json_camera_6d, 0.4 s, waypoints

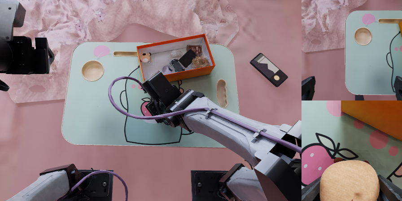R 39 5 705, -12 -8 99, 80 -60 5, 58. L -266 -96 462, 2 -17 99, 100 1 -1, 90. Camera 714, 0 -30 -95
{"right": {"position": [0.039, 0.005, 0.705], "rotation": [-0.591, -0.795, -0.136, 0.798, -0.601, 0.048], "gripper": 0.058}, "left": {"position": [-0.266, -0.096, 0.462], "rotation": [0.010, -0.985, -0.170, 1.000, 0.013, -0.014], "gripper": 0.090}}

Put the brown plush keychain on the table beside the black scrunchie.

{"right": {"position": [0.039, 0.007, 0.719], "rotation": [-0.574, -0.805, -0.151, 0.810, -0.585, 0.040], "gripper": 0.053}, "left": {"position": [-0.266, -0.096, 0.462], "rotation": [0.010, -0.985, -0.170, 1.000, 0.013, -0.014], "gripper": 0.090}}
